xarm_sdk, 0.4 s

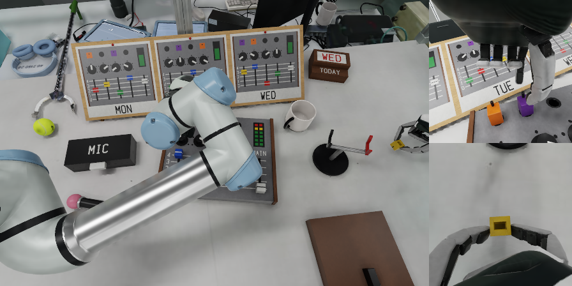R 442 -683 58, -4 50 -87, 100 9 0, 25, tips 26 108 204, 29 146 205, 11 102 144, -14 105 142, -31 108 141. L 620 -11 105, 0 1 -100, 98 -19 0, 46, tips -31 93 213, -34 151 215, -14 98 148, 10 103 143, 26 109 141. Camera 157 -4 779, 46 -5 -89, -12 -99 0
right.set_servo_cartesian([441.6, -682.5, 57.9, 179.7, -30.0, 95.6])
right.set_gripper_position(222)
right.move_thumb(25.8, 107.8, 203.6)
right.move_index(29.2, 145.9, 204.7)
right.move_middle(10.9, 102.2, 144.1)
right.move_ring(-14.0, 104.6, 142.2)
right.move_little(-31.4, 107.9, 141.3)
left.set_servo_cartesian([620.5, -11.2, 104.7, -179.9, -0.4, 78.9])
left.set_gripper_position(408)
left.move_thumb(-30.8, 93.1, 213.4)
left.move_index(-33.6, 151.3, 214.7)
left.move_middle(-14.5, 97.8, 147.9)
left.move_ring(9.7, 103.4, 143.3)
left.move_little(26.4, 108.7, 140.7)

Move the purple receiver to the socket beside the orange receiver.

right.set_servo_cartesian([426.0, -658.7, 69.6, 180.2, -27.6, 100.4])
right.set_gripper_position(97)
right.move_thumb(26.0, 107.5, 203.9)
right.move_index(29.2, 145.7, 204.6)
left.set_servo_cartesian([622.1, -10.5, 106.2, -180.0, -0.4, 78.9])
left.set_gripper_position(470)
left.move_thumb(-30.7, 93.5, 213.2)
left.move_index(-33.4, 150.5, 214.5)
left.move_little(26.4, 108.7, 140.6)
